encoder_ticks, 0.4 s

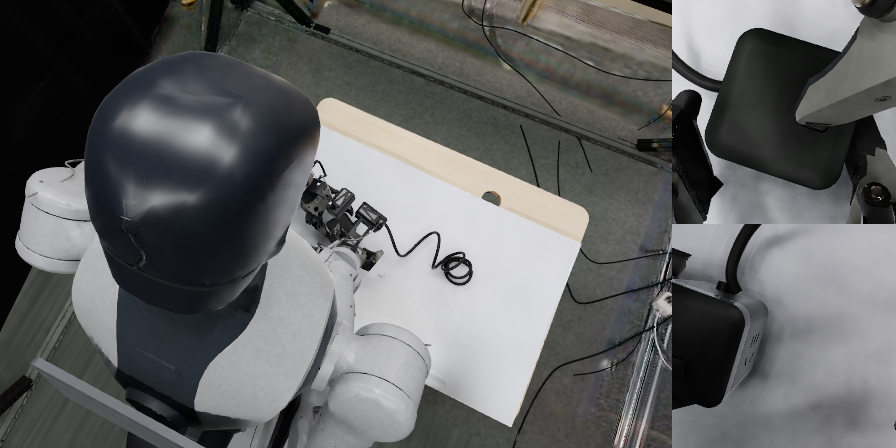R joints -113 -91 67 -110 -90 32 41, 278 -101 61, 56 0 -83, -19 -97 -13, 121. L joints 46 -71 -11 -61 81 -43 8, 301 -36 38, -16 -75 -64, -98 21 0, 69. Camera -7 -178 1291, 24 11 -96, 44 -90 0
767,1010,2806,801,1025,2408,2519,121,2572,1245,1921,1356,2973,1558,2141,69

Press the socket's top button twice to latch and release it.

771,1008,2817,828,1040,2405,2501,121,2572,1245,1921,1356,2972,1559,2141,50
